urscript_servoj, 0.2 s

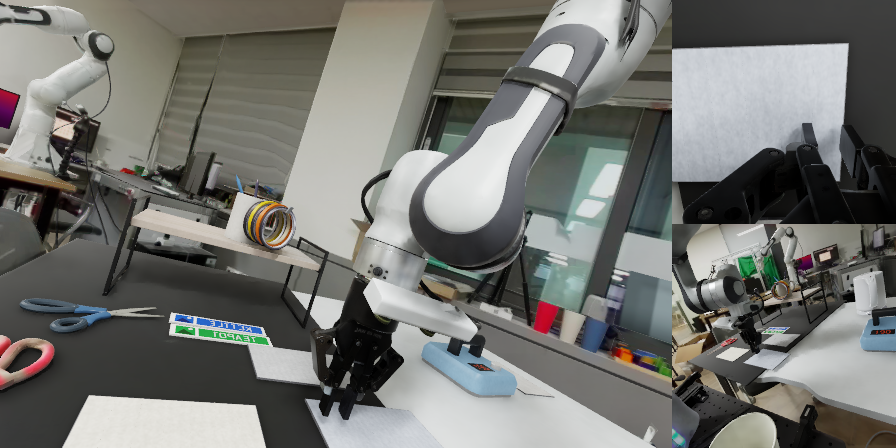R joints -10 21 22 -151 -19 170 36, 396 134 39, -1 7 -100, 12 99 7, 25. Camera 50 397 264, 88 -47 0, -44 -84 30
servoj([-0.1810, 0.3593, 0.3836, -2.6355, -0.3349, 2.9713, 0.6201])
rq_move(183)

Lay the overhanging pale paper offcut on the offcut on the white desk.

servoj([-0.8106, 0.4264, 0.8478, -2.7664, -0.1768, 3.0493, 0.1512])
rq_move(172)
